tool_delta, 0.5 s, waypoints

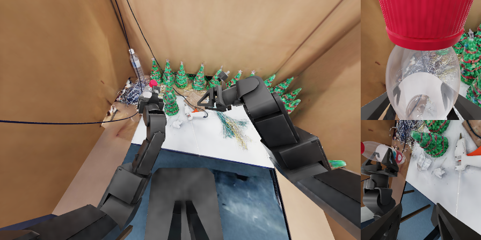R 97 334 262, -70 69 19, 71 67 19, 52. L -157 371 342, -37 19 91, 86 45 26, 59. Base. Camera 589, 0 87 50, 100 0 0

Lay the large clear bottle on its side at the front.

R500500500500500500501 L493590430479515531494 B500500500
